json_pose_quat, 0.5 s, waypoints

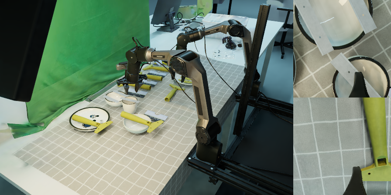R 333 -84 87, 0 9 -100, 100 -5 0, 53. L 433 209 119, 25 -16 -96, -53 -85 0, 44. Camera -250 1087 746, 48 -71 -52, -83 -56 0
{"right": {"position": [0.333, -0.084, 0.087], "rotation": [0.030, -0.723, -0.690, -0.031], "gripper": 0.053}, "left": {"position": [0.433, 0.209, 0.119], "rotation": [0.043, 0.950, -0.274, 0.143], "gripper": 0.044}}

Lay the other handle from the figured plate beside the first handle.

{"right": {"position": [0.342, -0.048, 0.077], "rotation": [0.015, -0.655, -0.755, -0.013], "gripper": 0.052}, "left": {"position": [0.462, 0.295, 0.116], "rotation": [0.018, 0.980, -0.142, 0.140]}}
